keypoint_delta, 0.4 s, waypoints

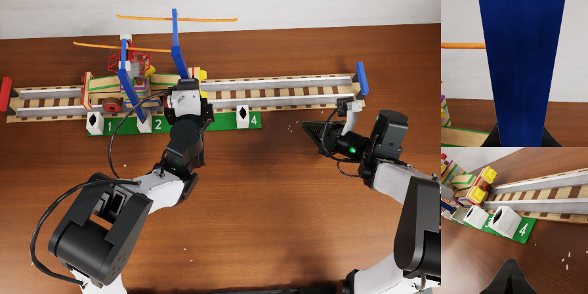R 206 794 374, -75 33 57, 63 62 47, 0. L -71 703 440, -4 0 100, 100 -7 4, 16. Camera 899, 0 93 37, 100 0 0

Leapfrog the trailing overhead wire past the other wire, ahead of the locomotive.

R500500500 L498524497483523499515518500
